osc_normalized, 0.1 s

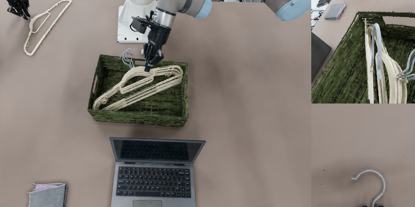R -40 -613 22, 0 0 -100, -94 34 0, 20. L 394 12 159, 55 -31 -78, -82 -37 -43, 5. Camera 855 -11 824, -42 7 -91, 5 100 5

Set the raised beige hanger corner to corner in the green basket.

[0.000, 0.000, 0.000, 0.000, 0.000, 0.000, 0.55, 0.000, 0.000, 0.000, 0.004, -0.004, 0.004, 1.00]
